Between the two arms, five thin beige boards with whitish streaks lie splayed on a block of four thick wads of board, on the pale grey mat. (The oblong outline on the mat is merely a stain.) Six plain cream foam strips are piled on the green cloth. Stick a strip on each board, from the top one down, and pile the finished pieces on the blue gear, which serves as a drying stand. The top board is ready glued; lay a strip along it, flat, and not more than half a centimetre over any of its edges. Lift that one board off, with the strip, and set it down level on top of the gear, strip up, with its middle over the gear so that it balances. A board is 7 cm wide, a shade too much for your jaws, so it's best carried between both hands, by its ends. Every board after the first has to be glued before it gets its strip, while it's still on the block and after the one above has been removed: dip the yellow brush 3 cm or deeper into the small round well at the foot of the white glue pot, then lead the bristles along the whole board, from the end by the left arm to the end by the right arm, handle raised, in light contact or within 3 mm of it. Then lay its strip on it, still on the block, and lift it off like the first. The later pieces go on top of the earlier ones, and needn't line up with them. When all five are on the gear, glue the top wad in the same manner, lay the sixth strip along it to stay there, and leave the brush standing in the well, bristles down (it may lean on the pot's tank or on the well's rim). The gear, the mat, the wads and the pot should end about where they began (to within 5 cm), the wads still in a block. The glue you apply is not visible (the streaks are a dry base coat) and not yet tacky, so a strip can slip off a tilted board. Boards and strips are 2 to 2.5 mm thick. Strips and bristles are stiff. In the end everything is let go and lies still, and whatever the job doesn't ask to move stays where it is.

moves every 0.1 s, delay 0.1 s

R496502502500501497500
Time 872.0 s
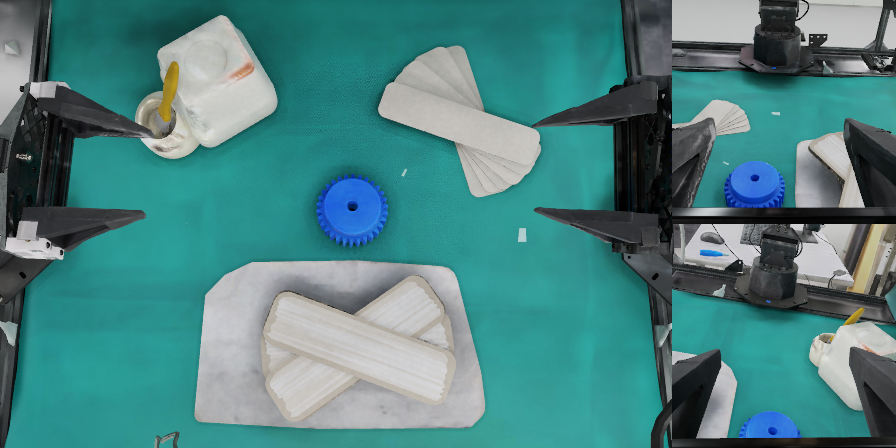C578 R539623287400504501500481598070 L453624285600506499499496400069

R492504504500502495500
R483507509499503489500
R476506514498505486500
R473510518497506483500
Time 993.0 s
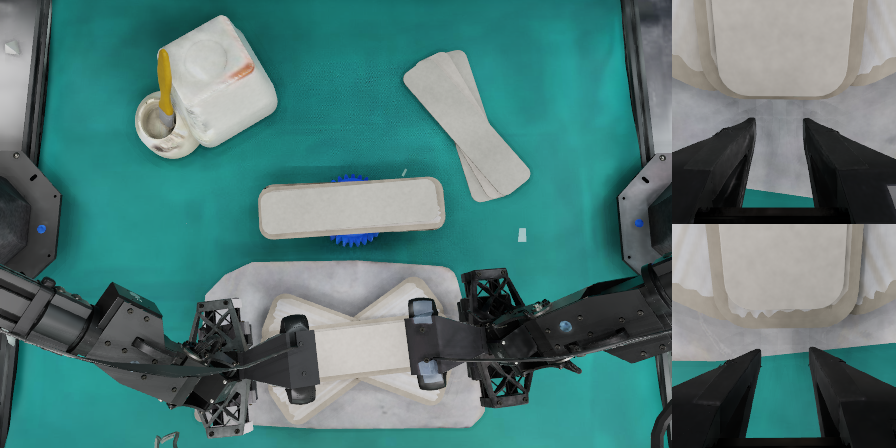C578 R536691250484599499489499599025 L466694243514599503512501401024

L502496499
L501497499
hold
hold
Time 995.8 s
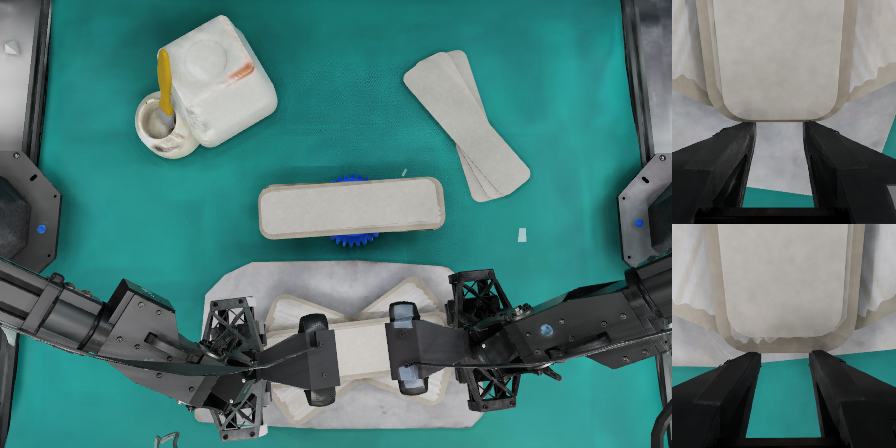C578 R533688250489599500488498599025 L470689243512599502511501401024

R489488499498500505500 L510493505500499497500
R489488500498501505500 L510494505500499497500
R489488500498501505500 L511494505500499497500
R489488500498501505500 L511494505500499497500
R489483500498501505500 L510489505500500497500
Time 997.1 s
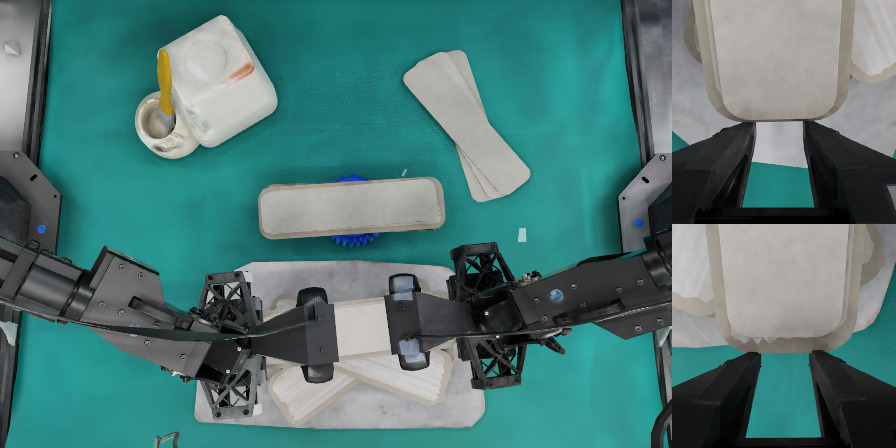C578 R532681260489599500489499599025 L470682253511599501509500400024

R490491534499503505500 L510496544500500496500
R490491536498503505500 L508496544500501496500
R490491533498502506500 L509496541500500496500
R490492534499503506500 L508497541500500496500
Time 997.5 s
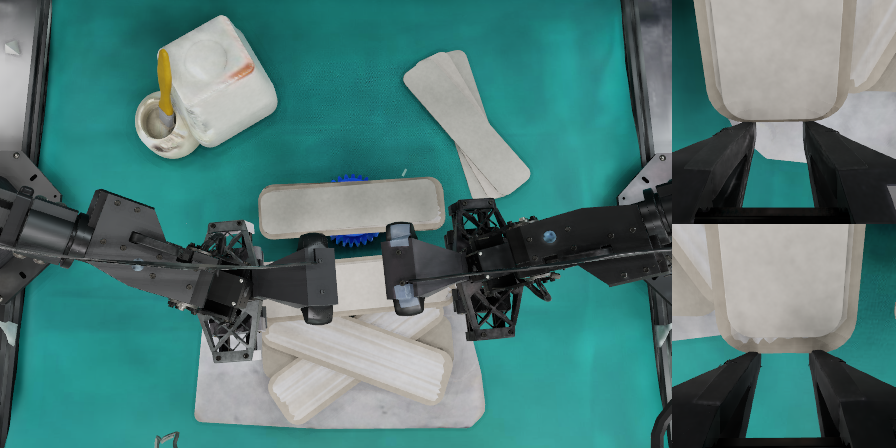C578 R532680272490599499491500600025 L469681266511599501508500400024

R490492535499502506500 L508496542500501495500
R490492531499502506500 L508496537500501495500
R490491532499503506500 L508497539500500496500
R490491531500502506500 L507497537500501496500
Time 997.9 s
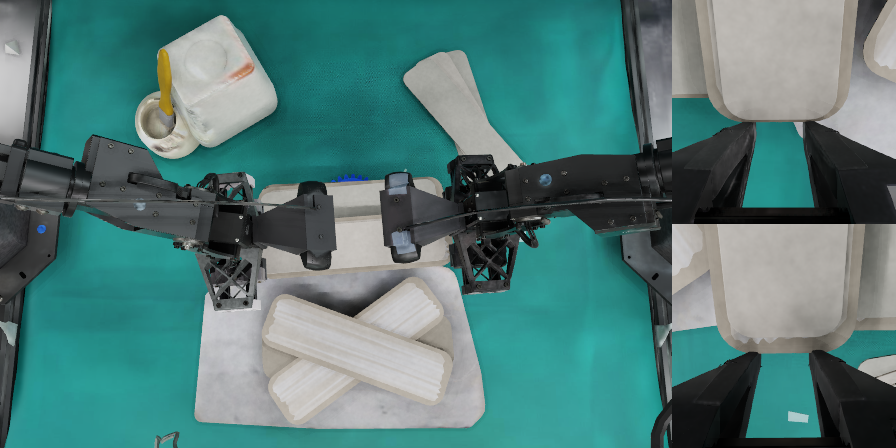C578 R532681283490599499493500600025 L469681279511599500507499400024

R490492526500502506500 L507497532500501496500
R490494521499502506500 L507499526500500495500
R490496517499501506500 L507502521500500496500
R490496512499501506500 L507501515500500496500
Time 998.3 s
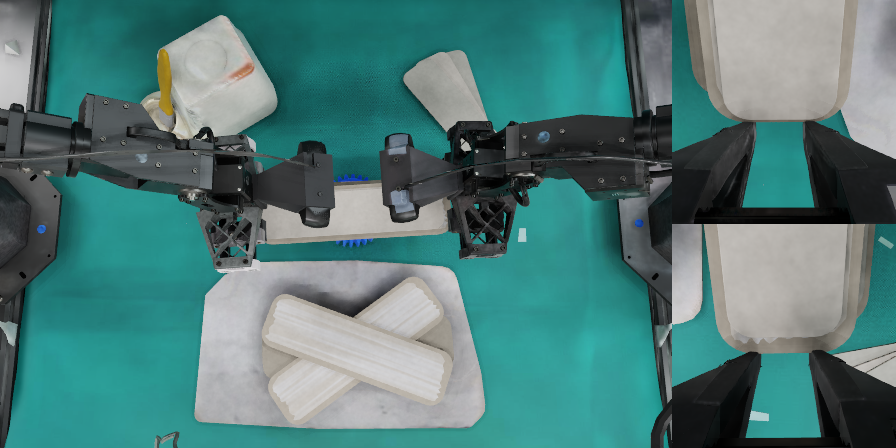C578 R532680292489599499494500600025 L469682289512599500506499400024

R491502506500501505500 L507506509500500497500
R491507500500501505500 L508510504500501497500
R492508499500501504500 L508511501500501497500
R492507498499500504500 L508511501500500497500
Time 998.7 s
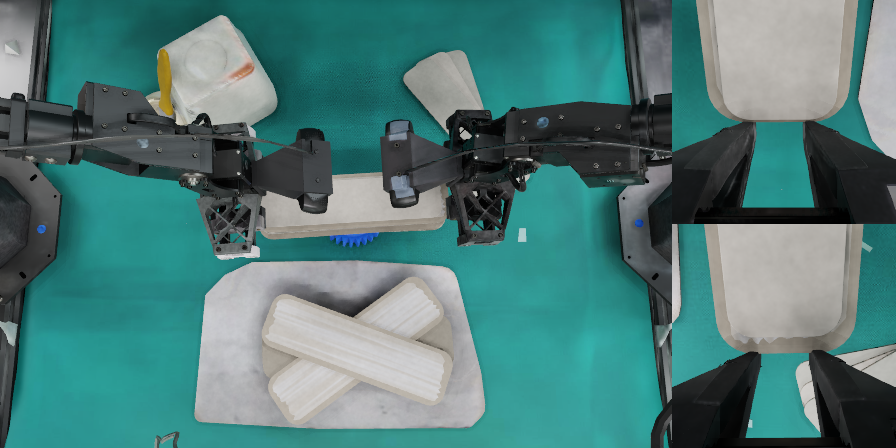C578 R532683294488599500495500600025 L469684291512599500505499400024

R492506498499500504500 L508510500500500497500
R492506498499501504500 L508510500
R491505498500501504500 L508510500
R491505497500501504500 L507509500
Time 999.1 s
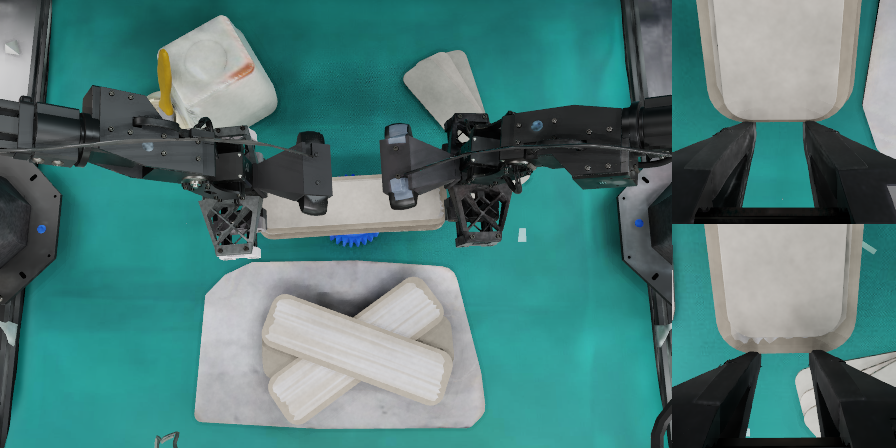C578 R532686295488599499495500600025 L469686291513599500505499400024

R492504497500500504500 L507507500
R492502497499501505500 L507506500
R492499497499500504500 L508504500
R492498497500500504500 L508503500
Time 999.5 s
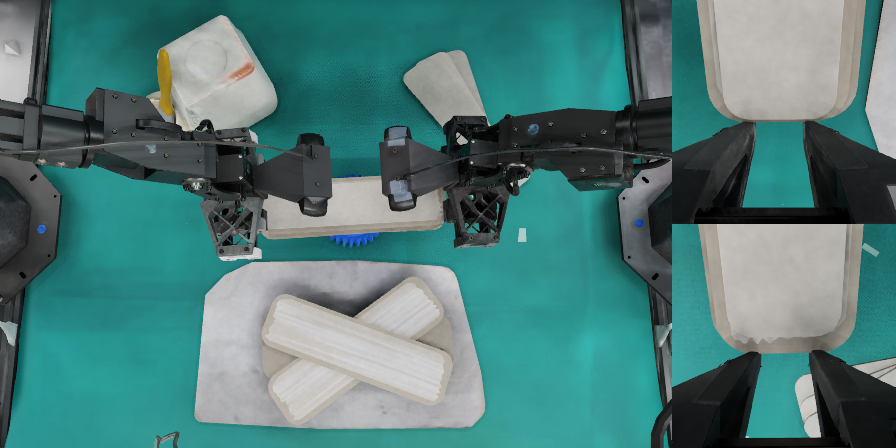C578 R532687295488599499495500600025 L469687291513599500505499400024

R492498497500501504500 L508503500
R492498497500500504500 L507503499
R492498497499500504500 L508502500
R492498497499500504500 L508503500
R492498497499501504500 L508503500
R492498497500501504500 L507503499
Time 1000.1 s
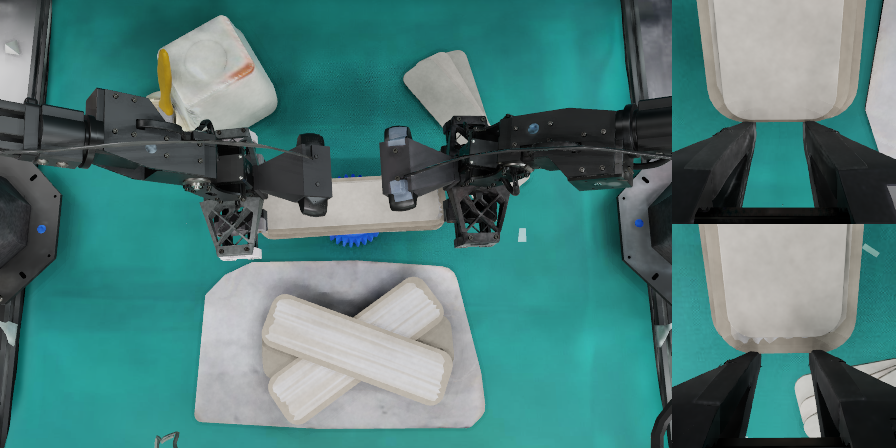C578 R532687295488599499495500600025 L469687291513599500505499400024

R492498497500501504500 L508503500
R495498497500501504500 L505503499
R498498498500500504500 L501502499
R504498498500500504500 L495502499
R511498499499501503500 L488502499
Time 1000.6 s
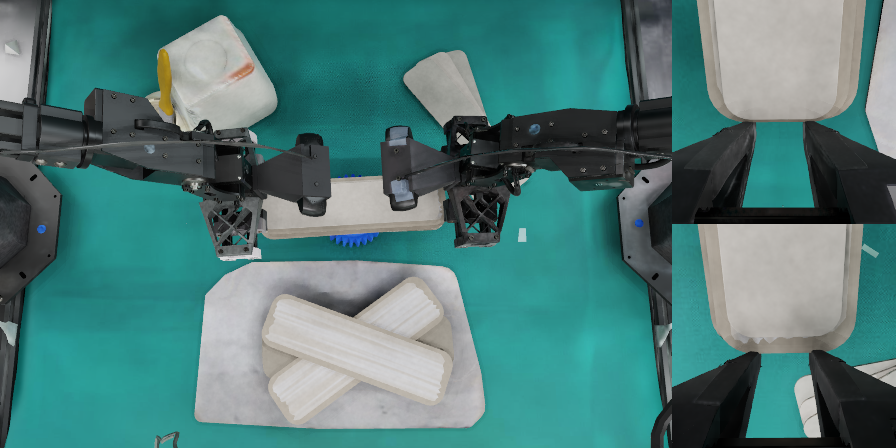C578 R532687295486599500495500600025 L469687291515599500506499400024

R516499500 L484501499
R518499500 L481503499
R516500504500502500540 L484502500500499501526
R514499506500503500540 L487500502500498500526
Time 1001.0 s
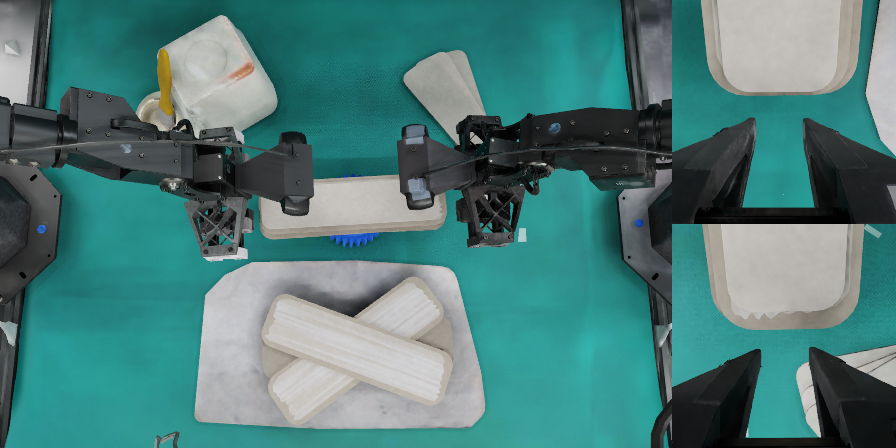C578 R536687295485599499496500600039 L465686291517599500506499400035

R514496516500509499531 L483492508500493496515
R517495526500514498512 L479484514501489492500
R516494531499517497500 L473482518501487491500
R513495531499518496500 L470483520502487491500
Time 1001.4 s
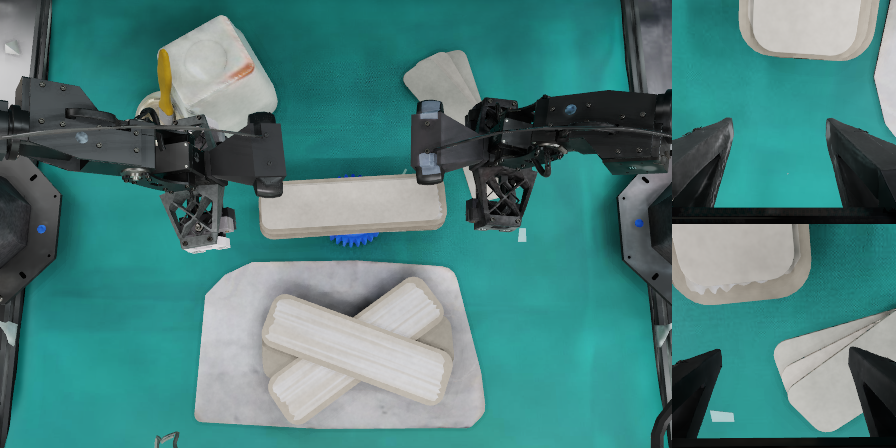C578 R540685303486599501509500600070 L459679295526596504517499401050

R509496524499515497500 L473488517502490493500
R503495524500514498500 L473489518502490494500
R499495526500515498500 L471489520502489494500
R498497524499514498500 L473491519502490494500
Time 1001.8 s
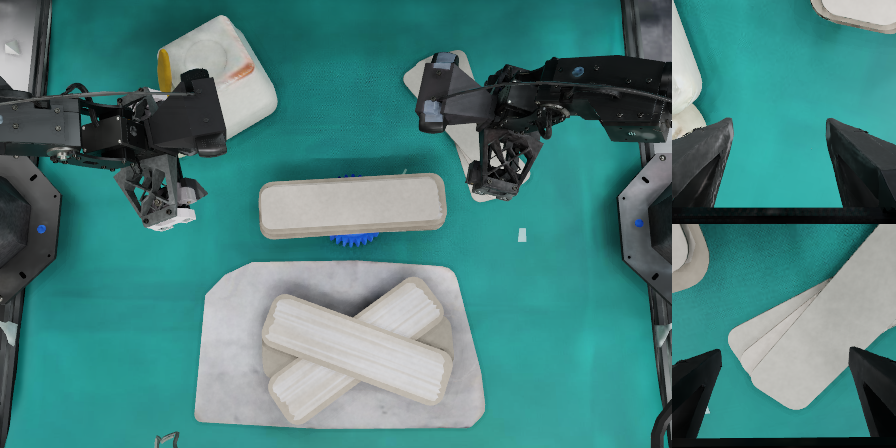C578 R542683313490599503529500596070 L450671303538592512532499405050

R496498525499515497500 L473493521503489494500
R494498526498517497500 L472493524504488494500
R494498522499514498500 L477496521503489495500
R492499524499515498500 L480497525504488494500
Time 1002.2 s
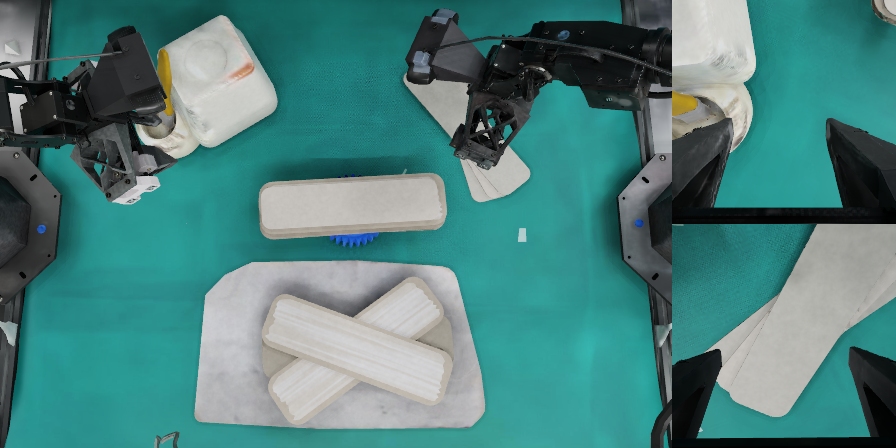C578 R540683320494600503544500590070 L443666310545587521543499410050

R487498527498518497500 L481498529504487493500
R491499520498513498500 L486501522503490496500
R490499520499513498500 L493504523503490496500
R488499520498514498500 L499506523504491496500
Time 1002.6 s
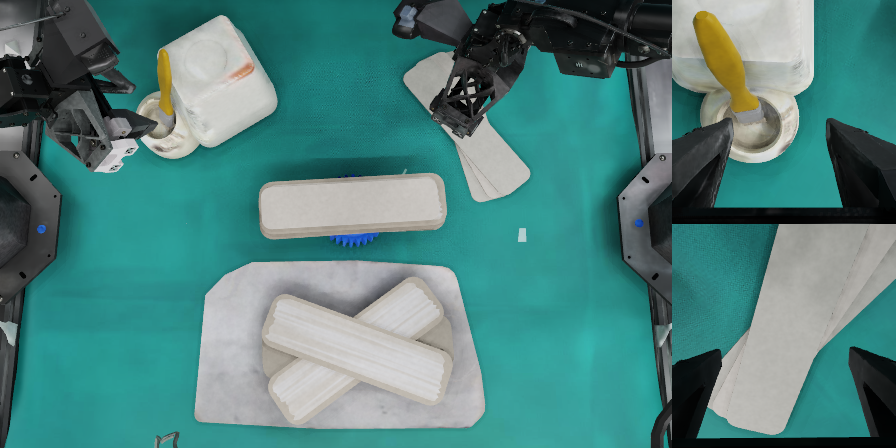C578 R537682328497600502559500581070 L439662318550581532555499417050

R488498520498513498500 L500506524504491497500
R490498518499512499500 L501509519502493499500
R491498515499511499500 L503511513501496501500
R491499512499509499500 L503512509501497501500
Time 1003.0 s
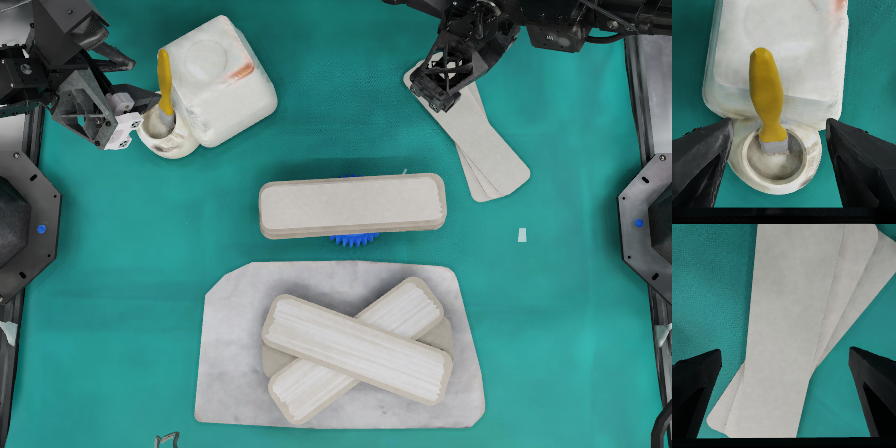C578 R533682334500600501570500571070 L439661326552575541563499423050

R492498510499507500500 L503511507501497501500
R494498509499506500500 L503511506
R495499507499505500500 L502512504500499503500
R496498507499506500500 L501511503499500503500
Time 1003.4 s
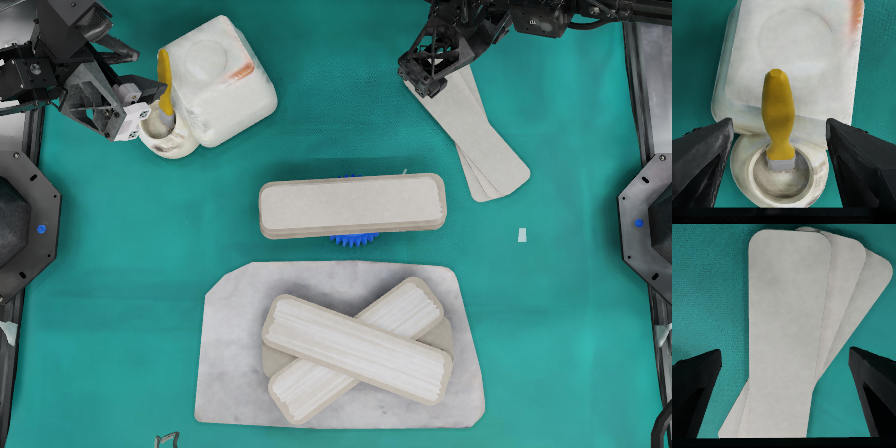C578 R531682337501600500575499566070 L440661328552573544566499425050

R495498507500506500500 L501510501499500503500
R495498507500505500500 L501510501499500503500
R497498504500503500500 L501509500
R498498502 L501509500499501503500
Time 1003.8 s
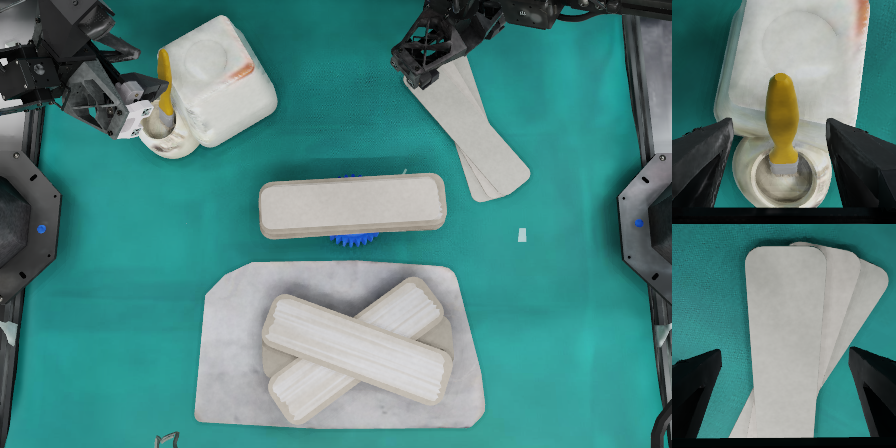C578 R530682339501600499578499563070 L441662329551573545567499425050

R499498501 L501509500499500503500
R499498501 L500507500
R499498501 L501503499
R500497501
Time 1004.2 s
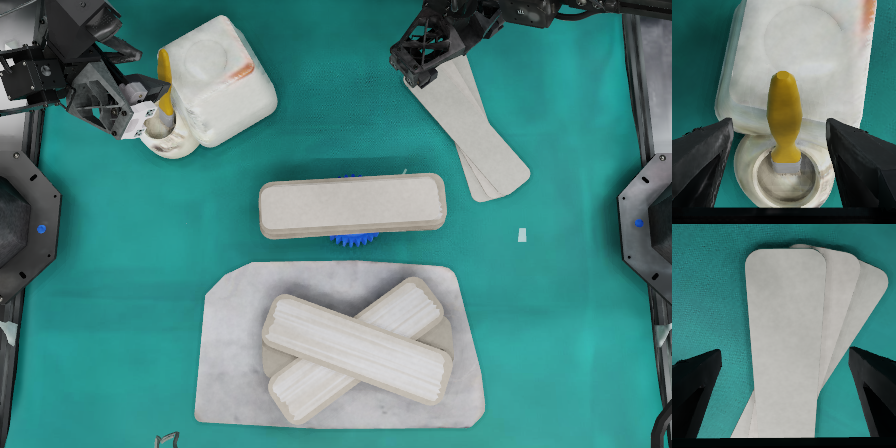C578 R530682339502600499578499562070 L440664329549575545567500426050

R499498501
hold
hold
hold
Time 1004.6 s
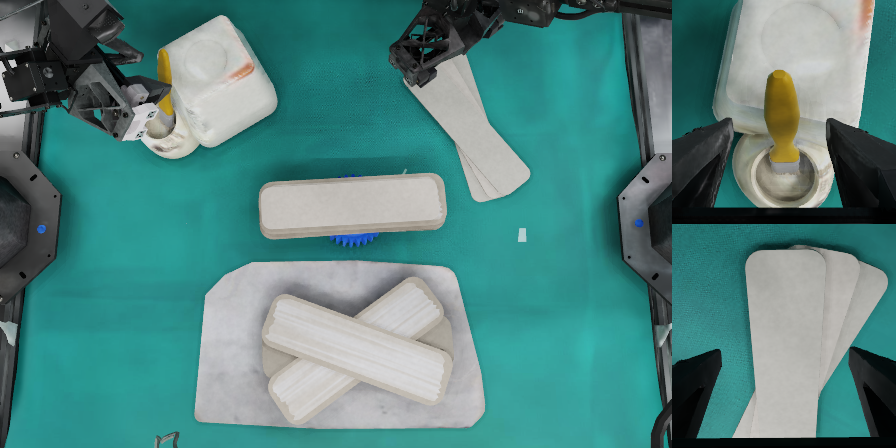C578 R529682339501600499579499562070 L441664329549575544567500425050

hold
R502503497 L501502502499500499490
R503507494 L503504503499500499490
R508517487 L505508505499500499494
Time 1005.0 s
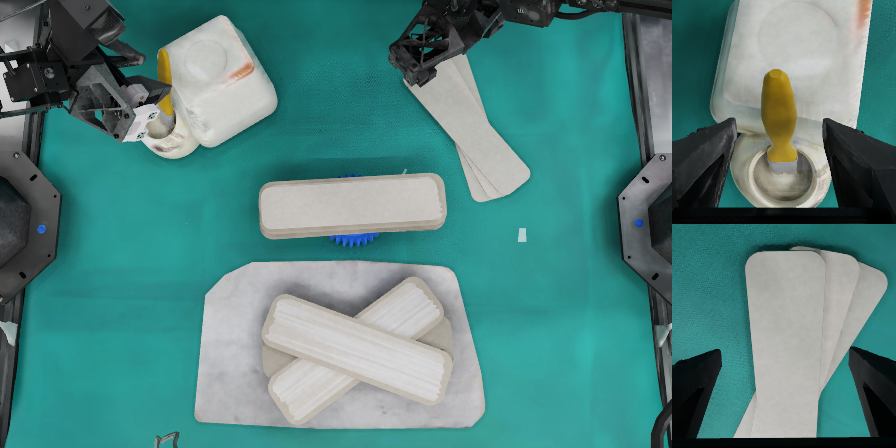C578 R529683340501600500579500561070 L441665329550575543566499425041

R513526480 L506510507
R512527479499498500500 L505509507
R509524481 L503507507500499498500
R506521486 L502503505
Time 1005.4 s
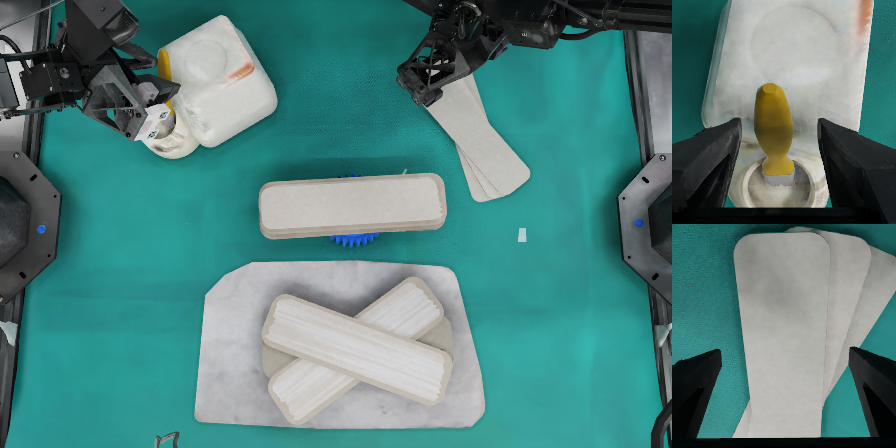C578 R533691335501600499579500561070 L444668330551575543566499424040

R504521490 L499502503
R503520492 L498502501
R504520493 L497502501
R504516492 L497502501
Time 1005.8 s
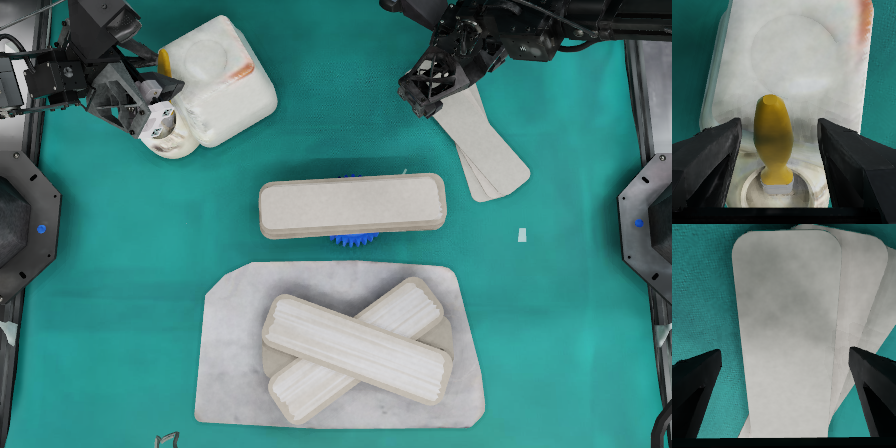C578 R533696335499600500579500561070 L444668331551574543566498425040

R504512492 L497502501
R504509492 L497502501499500501471
R504507492 L498501501499500501471
R504507492 L499500500500499500483
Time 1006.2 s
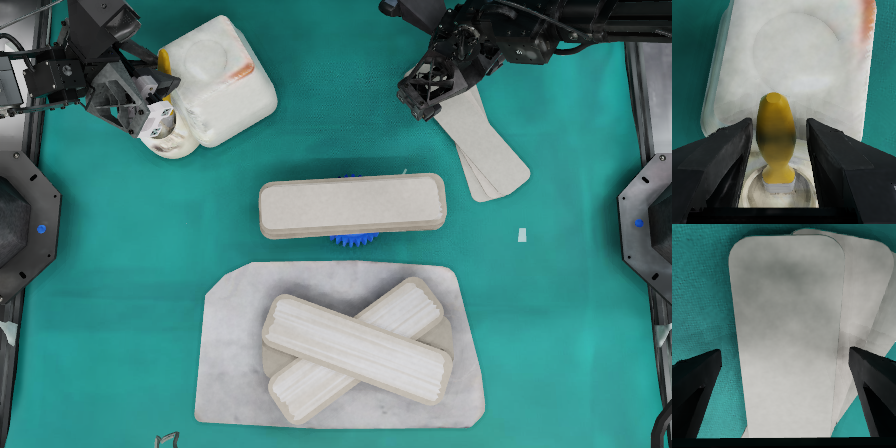C578 R533697335499600500579500561070 L444668331551575543566498425019

R504507492 L499500500500499500492
R504506492 L500500500501501501492
R504504494 L501500499500501500492
R502502497
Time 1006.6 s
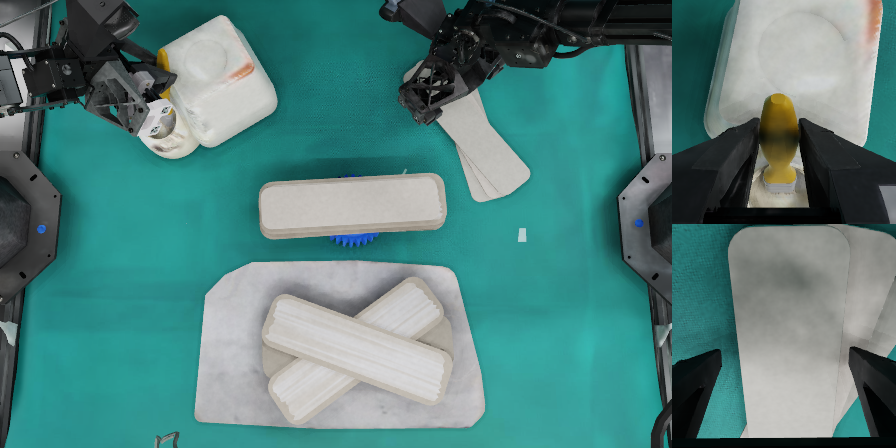C578 R534698333500600499578500562070 L444668331551574543567498425019

R501502499
R501501499 L500499500
R501501499 L500498500
R501501499 L500487500
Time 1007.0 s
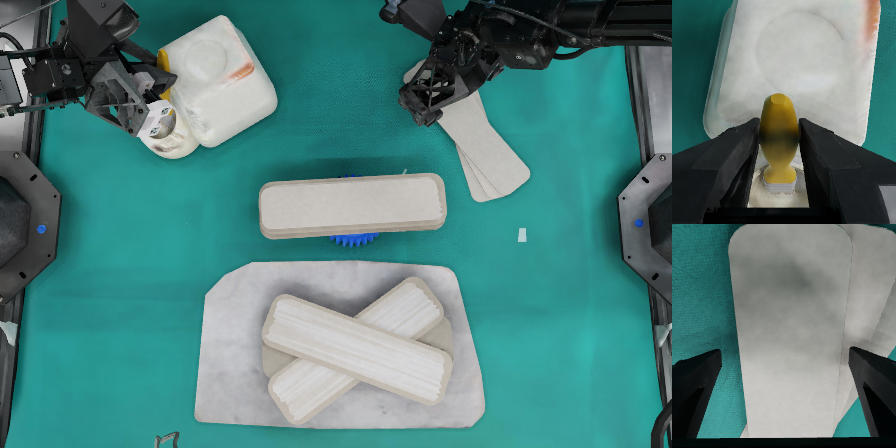C578 R534699333500600499578500562070 L443668331551575543566498425019

R501501499 L500476501
L503462501
L503455502
L504461502
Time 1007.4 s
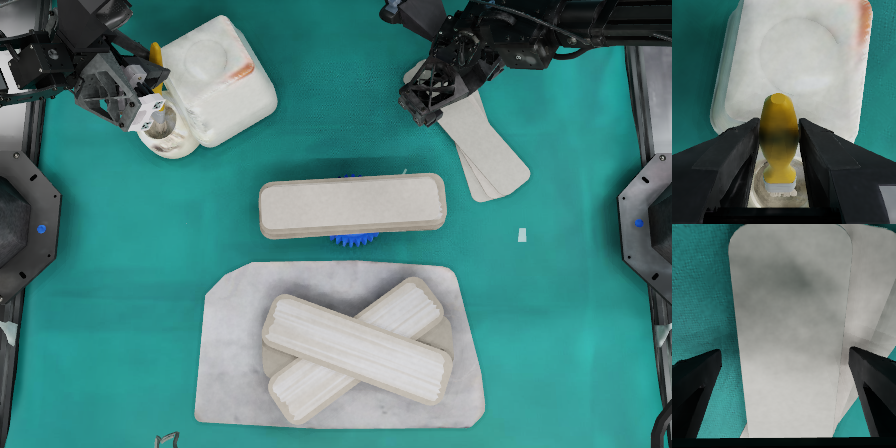C578 R534699333500600499578500562070 L443660331550576542566498425019

L506464495501503498490
L508465488501505499490
L514473475501511499490
L518484466500515499490
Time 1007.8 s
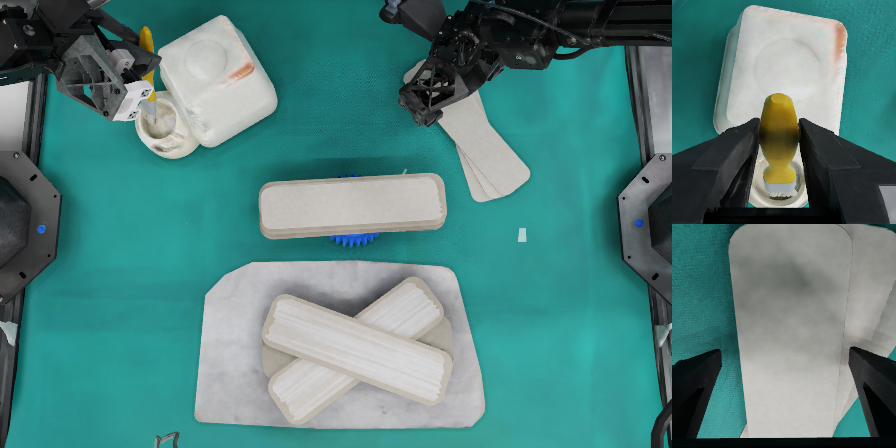C578 R534699333500600499578500562070 L444650327552576539562499421019

L516491468500514499490
L516493468500514499490
L517494465501515499490
L518495465500515498490
